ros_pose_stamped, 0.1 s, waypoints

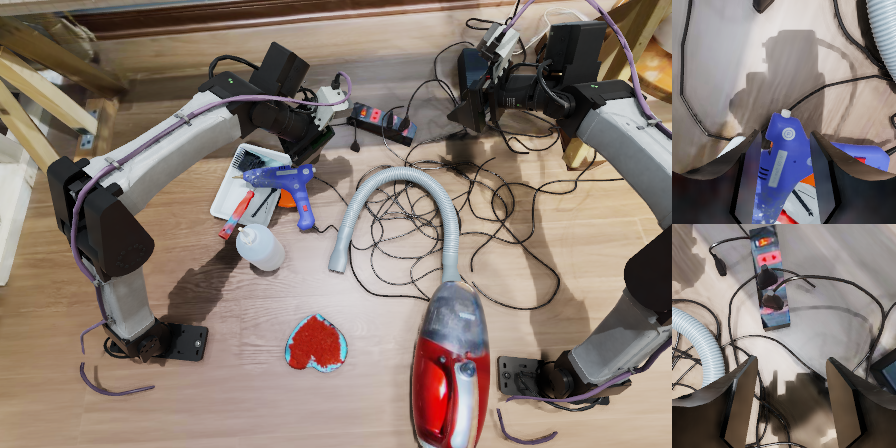R 512 -190 164, 43 76 -49, 87 -50 0, 57. L 417 111 110, 26 -46 -85, -88 -48 0, 40. Camera 58 -3 720, 31 7 -95, 9 -99 -4
right_pose: {position: {x: 0.5120, y: -0.1905, z: 0.1640}, orientation: {x: -0.745, y: -0.433, z: -0.439, w: 0.254}}
right_gripper: {position: 0.0569}
left_pose: {position: {x: 0.4167, y: 0.1106, z: 0.1104}, orientation: {x: 0.827, y: -0.490, z: 0.238, w: 0.139}}
left_gripper: {position: 0.0398}

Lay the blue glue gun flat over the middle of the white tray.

right_pose: {position: {x: 0.5077, y: -0.2058, z: 0.1592}, orientation: {x: -0.761, y: -0.422, z: -0.429, w: 0.243}}
right_gripper: {position: 0.0578}
left_pose: {position: {x: 0.4055, y: 0.1527, z: 0.1146}, orientation: {x: 0.788, y: -0.567, z: 0.193, w: 0.143}}
left_gripper: {position: 0.0704}
